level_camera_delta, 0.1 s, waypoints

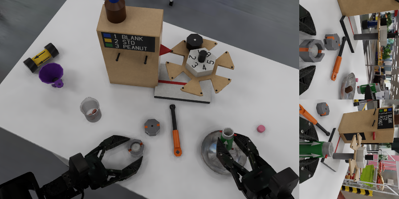R 204 727 236, -40 26 88, 91 -1 41, 32. L -41 812 234, 79 27 55, 58 0 -82, 64. Camera 826, 0 90 44, 100 0 0

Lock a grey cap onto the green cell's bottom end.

R500499500500499500488 L505503503499501501470
